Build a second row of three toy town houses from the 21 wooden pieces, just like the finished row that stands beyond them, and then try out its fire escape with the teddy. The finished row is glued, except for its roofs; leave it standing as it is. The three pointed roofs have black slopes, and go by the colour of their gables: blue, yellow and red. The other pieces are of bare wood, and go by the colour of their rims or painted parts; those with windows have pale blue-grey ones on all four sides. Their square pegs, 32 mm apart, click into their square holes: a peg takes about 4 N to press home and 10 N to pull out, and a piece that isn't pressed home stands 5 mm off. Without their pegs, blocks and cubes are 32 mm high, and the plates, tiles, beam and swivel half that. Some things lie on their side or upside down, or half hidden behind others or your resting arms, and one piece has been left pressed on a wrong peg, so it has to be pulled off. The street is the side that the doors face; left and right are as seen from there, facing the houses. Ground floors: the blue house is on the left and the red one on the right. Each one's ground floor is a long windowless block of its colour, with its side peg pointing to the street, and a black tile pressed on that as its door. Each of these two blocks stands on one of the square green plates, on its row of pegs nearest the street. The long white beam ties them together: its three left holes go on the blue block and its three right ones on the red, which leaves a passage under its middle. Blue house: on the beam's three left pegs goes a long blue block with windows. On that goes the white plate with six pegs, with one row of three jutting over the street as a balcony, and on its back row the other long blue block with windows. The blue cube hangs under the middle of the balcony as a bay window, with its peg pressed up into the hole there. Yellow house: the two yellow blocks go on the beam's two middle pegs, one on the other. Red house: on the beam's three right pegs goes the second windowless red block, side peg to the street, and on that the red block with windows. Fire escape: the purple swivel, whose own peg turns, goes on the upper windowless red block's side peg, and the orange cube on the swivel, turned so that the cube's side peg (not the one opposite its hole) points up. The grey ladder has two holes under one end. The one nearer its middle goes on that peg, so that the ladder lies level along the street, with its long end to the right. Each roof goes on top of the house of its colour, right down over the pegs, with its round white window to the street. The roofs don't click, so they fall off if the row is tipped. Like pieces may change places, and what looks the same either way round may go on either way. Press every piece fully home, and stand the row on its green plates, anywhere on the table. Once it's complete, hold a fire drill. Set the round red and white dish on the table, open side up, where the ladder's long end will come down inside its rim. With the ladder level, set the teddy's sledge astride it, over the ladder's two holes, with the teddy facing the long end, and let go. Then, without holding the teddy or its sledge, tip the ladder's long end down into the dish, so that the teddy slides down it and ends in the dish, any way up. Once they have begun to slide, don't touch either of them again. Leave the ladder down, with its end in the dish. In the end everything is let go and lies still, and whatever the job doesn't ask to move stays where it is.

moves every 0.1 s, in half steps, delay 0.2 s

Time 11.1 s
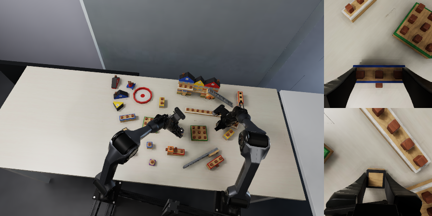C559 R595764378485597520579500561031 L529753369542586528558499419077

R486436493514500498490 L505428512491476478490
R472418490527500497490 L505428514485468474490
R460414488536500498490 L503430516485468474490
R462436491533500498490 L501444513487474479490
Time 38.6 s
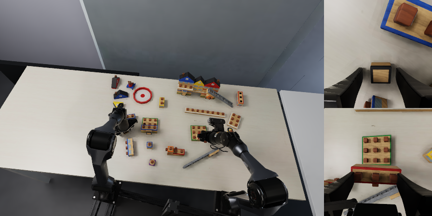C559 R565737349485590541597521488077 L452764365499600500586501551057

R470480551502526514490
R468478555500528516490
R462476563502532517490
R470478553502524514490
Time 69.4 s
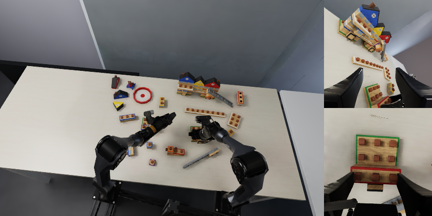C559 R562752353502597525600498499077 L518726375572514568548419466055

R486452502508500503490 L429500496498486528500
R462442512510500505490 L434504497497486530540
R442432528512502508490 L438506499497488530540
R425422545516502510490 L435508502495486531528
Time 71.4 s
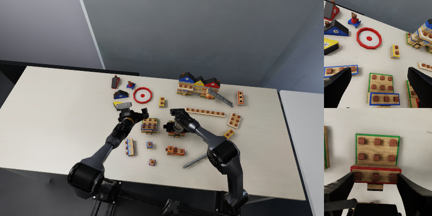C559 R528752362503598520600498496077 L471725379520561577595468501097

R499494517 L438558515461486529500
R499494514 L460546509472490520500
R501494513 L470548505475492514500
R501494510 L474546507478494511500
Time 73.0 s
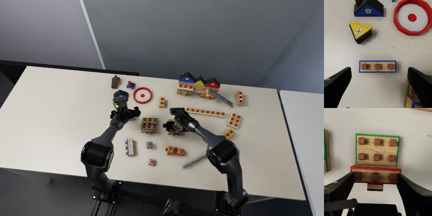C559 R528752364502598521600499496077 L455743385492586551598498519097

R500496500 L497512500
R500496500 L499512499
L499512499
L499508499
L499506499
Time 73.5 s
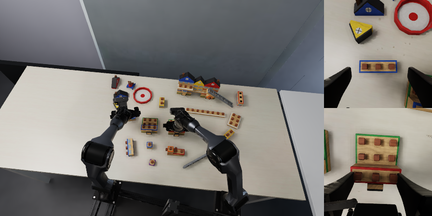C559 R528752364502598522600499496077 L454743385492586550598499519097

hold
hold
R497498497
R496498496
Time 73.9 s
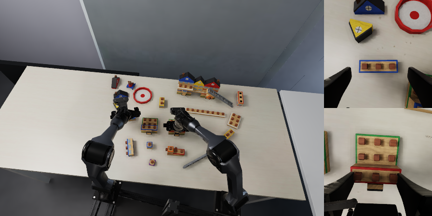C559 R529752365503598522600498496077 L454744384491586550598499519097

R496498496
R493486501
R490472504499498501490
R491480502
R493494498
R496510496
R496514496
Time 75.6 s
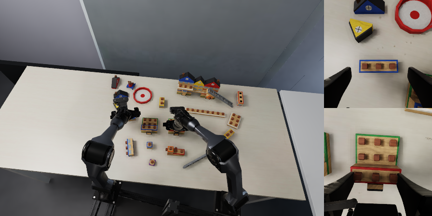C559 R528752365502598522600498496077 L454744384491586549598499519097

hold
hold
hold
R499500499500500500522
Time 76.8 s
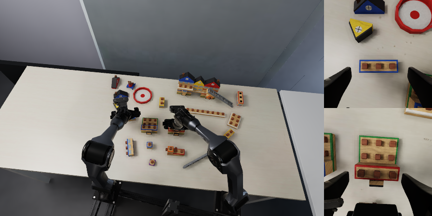C559 R527747365501597523600500496097 L454744384491586549598499519097

R593456530515512502500
R584470538517508501500
R582480545518506500500
R581484549519504497500
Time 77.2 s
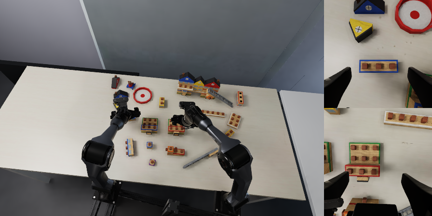C559 R539738367500596528600503491097 L454744384491586549598499519097

R576488550519504497500
R576492553519504497463
R577496557517504495463
R575498554517504495476
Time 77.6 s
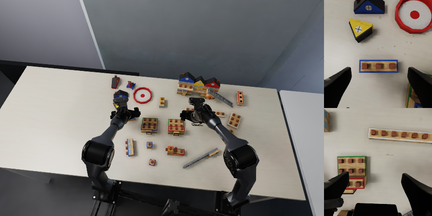C559 R551736374501593537599504489090 L454744384491586549598499519097

R574508557515502492494
R573522558512502492500
R569528557509500492500
R558530553507500493500
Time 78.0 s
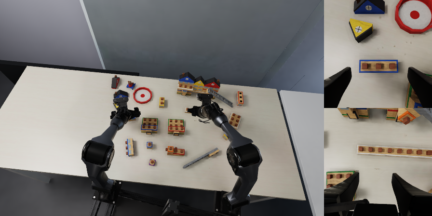C559 R563736384503589546599503487060 L454744384491586549598499519097

R548528548507500493500
R540526542506500495500
R532524536504500496500
R528518531
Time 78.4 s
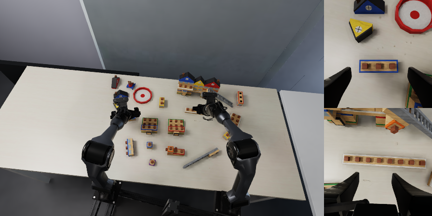C559 R570742391505587548599501487060 L454744384491586549598499519097

R520510522
R517510517502500496500
R513512515
R513514515
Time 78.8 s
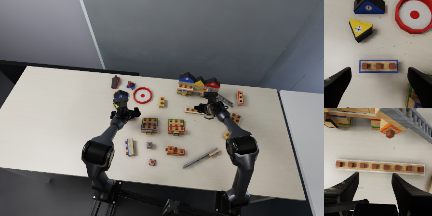C559 R572745394506587549599501487060 L454744384491586549598499519097

R513514515
R513514515
R513512515500502497500
R512508511
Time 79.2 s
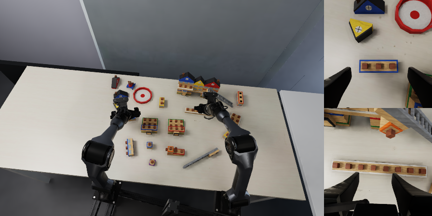C559 R573747395506587549599500488060 L454744384491586549598499519097

R511502509
R511500506
R511500506
R510500505
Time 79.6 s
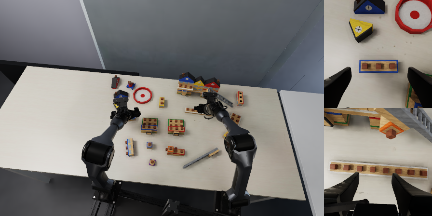C559 R573748396507587549599499488060 L454744384491586549598499519097

R510500505
R508500503
R507500502
R504500499
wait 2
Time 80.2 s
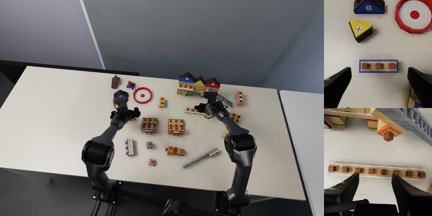C559 R574748397507587549599499488060 L454744384491586549598499519097

hold
R505518503
R508534506499502501500
R507534507
R504532510
R501526513
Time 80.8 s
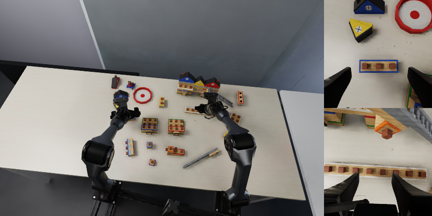C559 R575751397508587548599498487060 L454744384491586549598499519097

R498522513
R499518511
R499514511
R498512513
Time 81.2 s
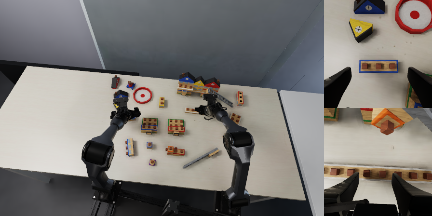C559 R576757398508588547599498486060 L454744384491586549598499519097

R498512513
R498512513
R496508511
R497502508
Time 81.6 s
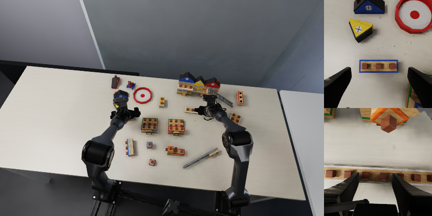C559 R576759398508588547599498486060 L454744384491586549598499519097

R497498508
R497498505
R497498505
R497498505
R498498504
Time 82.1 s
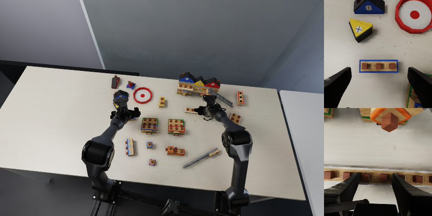C559 R576760399508588548599499486060 L454744384491586549598499519097

hold
hold
hold
hold
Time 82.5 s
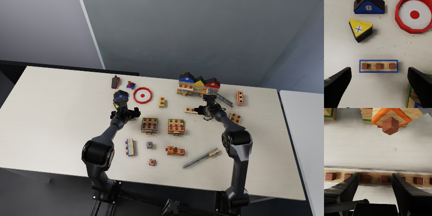C559 R576760399508587549599499486060 L454744384491586549598499519097

R500500500500500500475
R500500500500500500475
R500500500500500500486
R500500500500500500490
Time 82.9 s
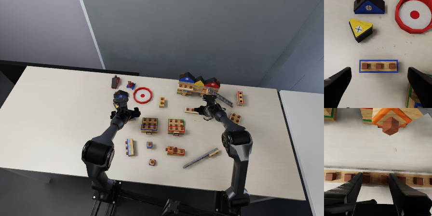C559 R576760399507587549599499486047 L454744384491586549598499519097

R490470495503500500490
R484440490507500502490
R452416476507498502490
R422404463507496502490
R409420455503494503490
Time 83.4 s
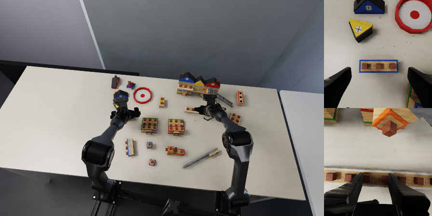C559 R575754399507586551599500486045 L454744384491586549598499519097

R411440453
R419454454499496501490
R425460454
R425462454499496501490
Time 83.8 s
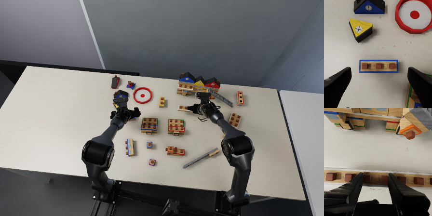C559 R560744393504585553599502489045 L454744384491586549598499519097

R422464454
R422466454
R422468454499498501490
R421466455500496500490
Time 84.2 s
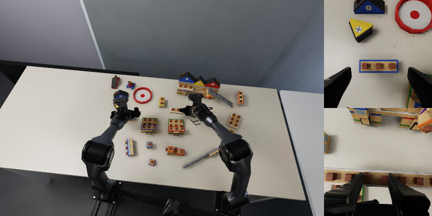C559 R549740388502585552600502491045 L454744384491586549598499519097

R419466460
R419466460501496501490
R419468460
R419474457
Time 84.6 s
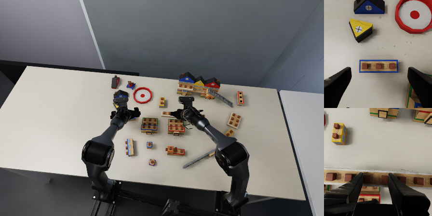C559 R536738381501586551600502494045 L454744384491586549598499519097

R419480457501498501490
R420486458
R426502461497498497490
R438514466
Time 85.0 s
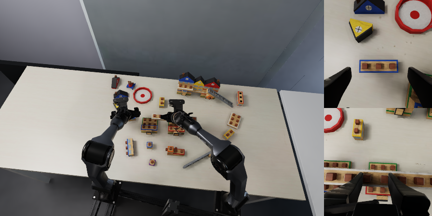C559 R522734375499585552600504496045 L454744384491586549598499519097

R452518470498500494490
R462516475498502494490
R470510481
R481502487
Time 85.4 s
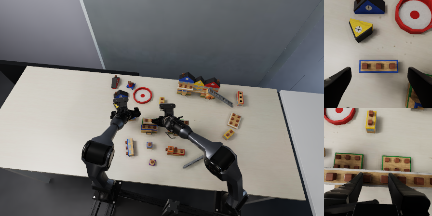C559 R512737370499586551600503497045 L454744384491586549598499519097

R491506492
R496508493499500496490
R498512494
R495514494
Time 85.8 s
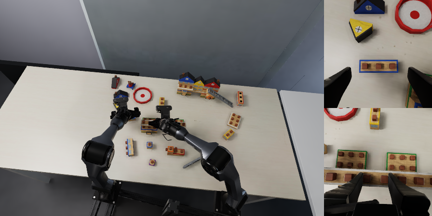C559 R509739368501586550600502496045 L454744384491586549598499519097

R495514494497500497490
R495514494
R495510494
R493504495
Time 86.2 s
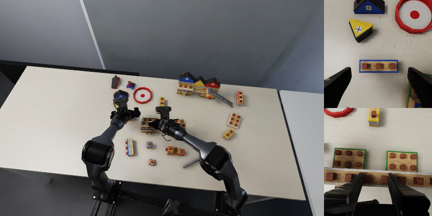C559 R509742368502587549600500496045 L454744384491586549598499519097

R493500495
R493498495
R493496495
R493496495
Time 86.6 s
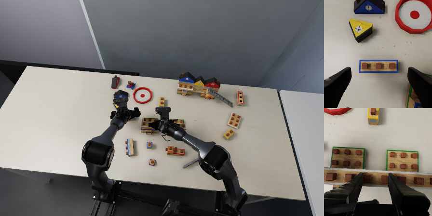C559 R509743368503587549600500496045 L454744384491586549598499519097

R493496495
R495496497
R499496499
hold
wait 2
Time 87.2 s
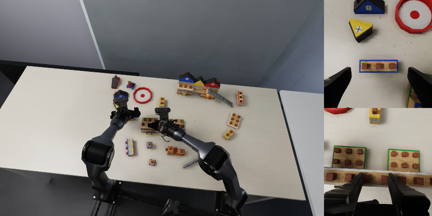C559 R508743367502587549600500496045 L454744384491586549598499519097

R500498500
R500500500499502499490
R500506500
R500512500
R503522497
R503520497
R503516497
R501514499
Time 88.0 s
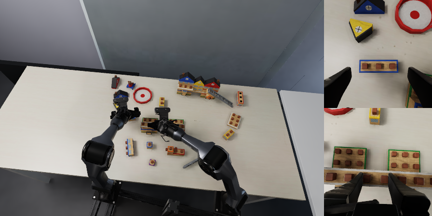C559 R508744367503587549600500495045 L454744384491586549598499519097

R501512499
R500512497
R500512497
R500510497
R501508499
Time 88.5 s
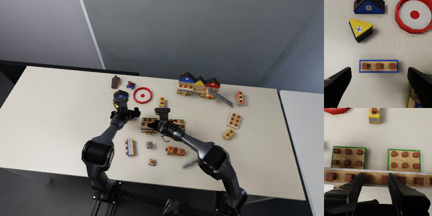C559 R508744367503587549600499495045 L454744384491586549598499519097

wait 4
R501502501500498500490
hold
hold
hold
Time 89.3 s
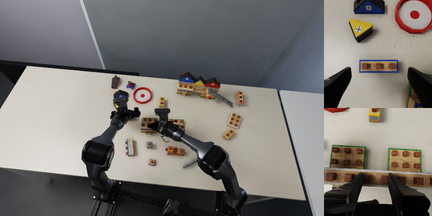C559 R508746367503587549600499496045 L454744384491586549598499519097

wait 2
R501502501
R501508501
R528562480487502485490
R555614462475504469490
R583646440465504454490
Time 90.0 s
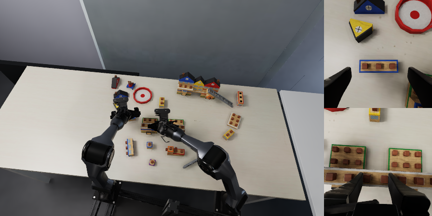C559 R508747367503587549600499496045 L454744384491586549598499519097

R607680419453504440490
R637706395441506427490
R667726371430506415490
R664716374433506418490
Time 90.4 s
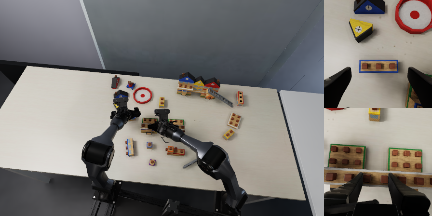C559 R508747367504587549600498496045 L454744384491586549598499519097

R661708377434508422490
R658704376435508424490
R658704376435508424490
R626668404448506442490
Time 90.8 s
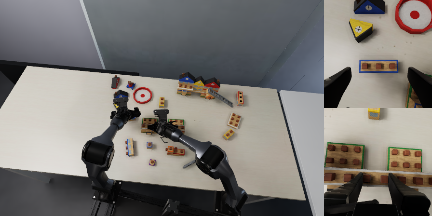C559 R508748367506587548600495497046 L454744384491586549598499519097

R594632431462506457490
R565596453473504473490
R538558474485504486490
R513516491496502501490
R491480508506500513490
R494488505504502510490
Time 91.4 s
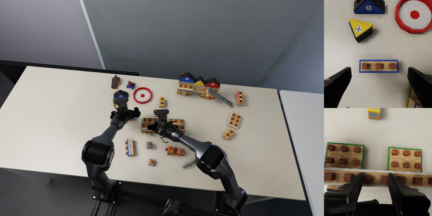C559 R508748367506587549600495497046 L454744384491586549598499519097

R500496503501504507490
R500498503500504506490
R498498504500504506490
R498498504500504506490
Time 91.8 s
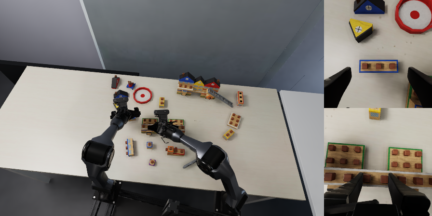C559 R508748367504587549600496498046 L454744384491586549598499519097

R500498503500504506490
R500498503500504506490
R498498504500504506490
R499498501500504506490
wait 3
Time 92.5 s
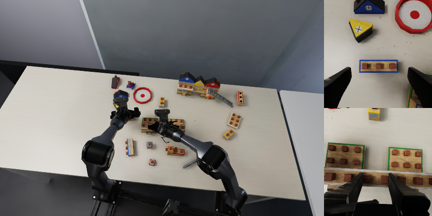C559 R508748367504587549600498497045 L454744384491586549598499519097

hold
hold
R497502500500500500515 L498524507
R497500500500500500515 L496544514501500501500
R500500500500498497511 L496546514
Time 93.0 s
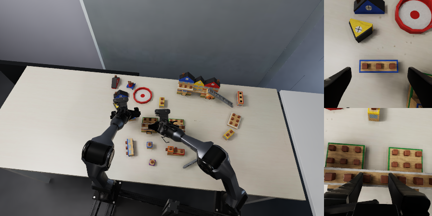C559 R508747367503587549600499496047 L454744384491586549598499519097

R504492496499496493500 L496542514
R505484493499496493500 L499536514
R506478492500496494500 L501532513
R505478493500496494500 L499522508
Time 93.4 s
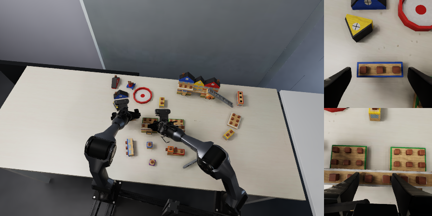C559 R507748367501587549600502494059 L453752386490586549598501518097

R503474492500496494500 L501510504
R505474490500498494500 L500504503
R502472490500498494500
R501470489
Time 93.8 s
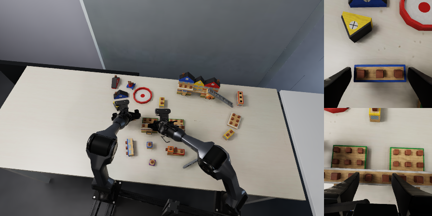C559 R508746367501587549600502495059 L453755387490586550598500518097

R498468489
R498468489502496496500
R499474490502494496500
R501480492500496494500
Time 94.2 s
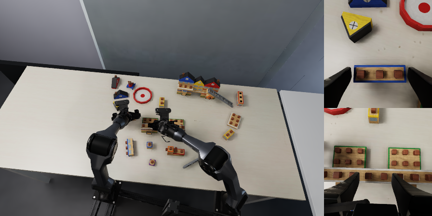C559 R508743366502587549600501494059 L453755387490586550598500519097

R501486492499496496500
R499490493499496496500
R499490493499496496500
R500488494500496494500
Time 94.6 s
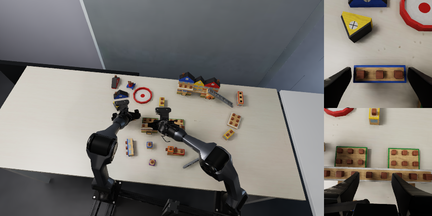C559 R508742366501587549600502494059 L453755387491586550598500519097

R500490494
R499492496
R499496499
hold
